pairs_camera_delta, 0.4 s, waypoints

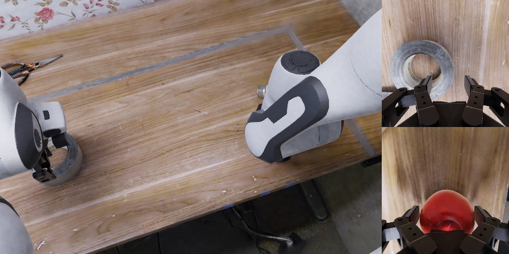R 201 43 966, 1 50 87, 34 81 -47, 85. L -329 86 865, 0 49 87, 34 82 -46, 52. Camera 891, 0 -50 -87

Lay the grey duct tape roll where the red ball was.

R: position x=+0 y=-20 z=-36 rotation rx=+0.2 ry=+0.3 rz=+0.8 grip=+1 | L: position x=+2 y=+11 z=+17 rotation rx=-0.2 ry=+0.1 rz=+0.0
